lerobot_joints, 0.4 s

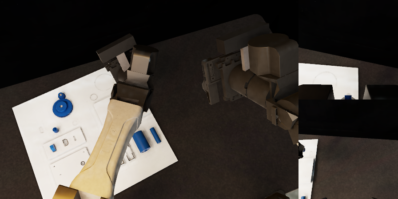R joints 1 71 70 -41 1 0, 333 -248 220, 74 0 -67, 0 -100 1, 73. L joints -39 134 115 -25 -33 -33, 507 -63 88, 81 5 -59, 12 -99 7, 9. Camera 162 16 756, 34 -16 -93, -40 -92 1
{"right_j1.pos": 0.7, "right_j2.pos": 71.1, "right_j3.pos": 70.5, "right_j4.pos": -41.1, "right_j5.pos": 0.9, "right_j6.pos": 0.0, "right_grip.pos": 99, "left_j1.pos": -38.8, "left_j2.pos": 133.6, "left_j3.pos": 114.6, "left_j4.pos": -25.3, "left_j5.pos": -33.4, "left_j6.pos": -33.4, "left_grip.pos": 12}

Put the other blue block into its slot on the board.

{"right_j1.pos": 0.7, "right_j2.pos": 71.1, "right_j3.pos": 70.5, "right_j4.pos": -41.1, "right_j5.pos": 0.9, "right_j6.pos": 0.0, "right_grip.pos": 99, "left_j1.pos": -34.2, "left_j2.pos": 119.2, "left_j3.pos": 95.2, "left_j4.pos": -15.3, "left_j5.pos": -26.8, "left_j6.pos": -30.7, "left_grip.pos": 0}
